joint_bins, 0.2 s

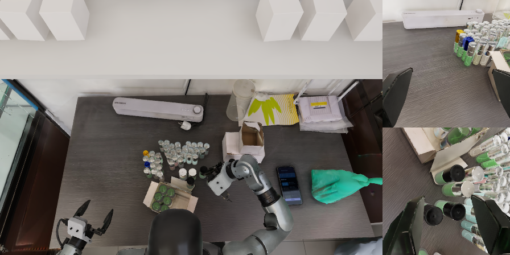R joints -54 -59 22 -7 12 -10 90, 251 -91 162, -8 59 -80, 73 58 36, 45. L joints 11 18 78 -42 -23 51 -83, 156 280 174, 90 -35 -25, -36 -93 4, 82. Camera 53 -16 1038, 42 -1 -91, 0 -100 1

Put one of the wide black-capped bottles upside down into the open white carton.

97 133 161 139 126 116 130 136 128 128 128 128 128 128 128 255
